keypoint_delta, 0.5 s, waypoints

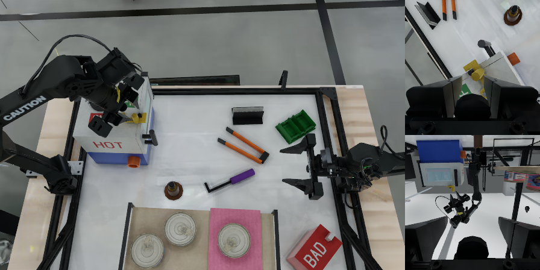R 224 828 304, -100 -2 3, -3 -2 -100, 80. L -196 752 431, 33 93 17, -56 34 -76, 29. Camera 1034, -1 90 43, 100 1 0

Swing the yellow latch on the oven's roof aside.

R500500500 L500512500502498505497501498
